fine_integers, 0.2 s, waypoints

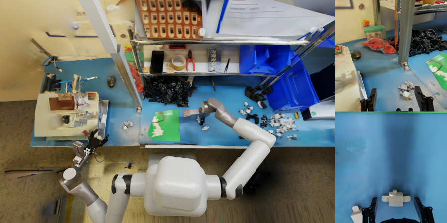R 417 -186 16, -1 4 -100, 100 7 0, 69. L 258 432 199, 88 -38 -27, -39 -92 2, 70. Camera 72 30 1203, 32 1 -95, 3 -100 -1
41738,-18564,1617,-21211,-22726,-404,6913,25842,43217,19874,22694,-4415,17190,7020

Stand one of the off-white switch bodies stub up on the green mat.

41714,-18208,1687,-22369,-24255,2550,7020,25842,43217,19874,22694,-4415,17190,7020
